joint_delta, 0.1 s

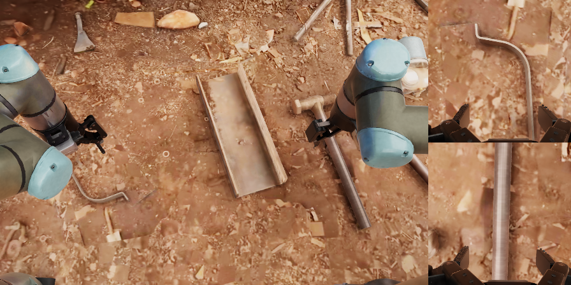R joints 89 -86 136 -141 -90 -16, 388 -272 41, 1 0 -100, -28 96 0, 87. L joints 59 -91 140 -135 -101 -64, 323 299 41, -17 -11 -98, -55 83 0, 87. Camera 14 -23 867, 40 3 -92, 3 -100 -2

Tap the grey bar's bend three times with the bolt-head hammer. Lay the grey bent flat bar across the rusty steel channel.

R500500500500500500501 L562518479521497557500
